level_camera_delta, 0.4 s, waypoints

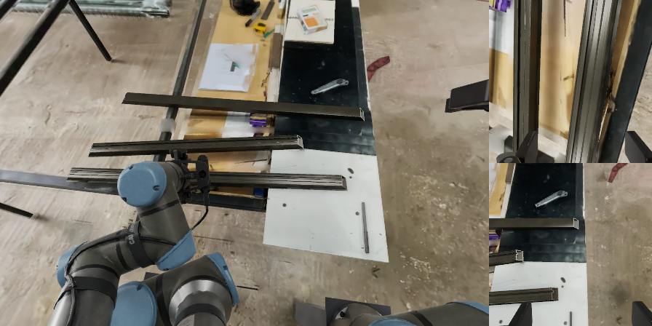R 348 331 253, 4 87 50, 99 1 -11, 88. L -197 655 297, 1 90 45, 8 44 -89, 79. Camera 773, -5 89 45, 100 5 0

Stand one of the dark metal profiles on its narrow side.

L509556507505515505495
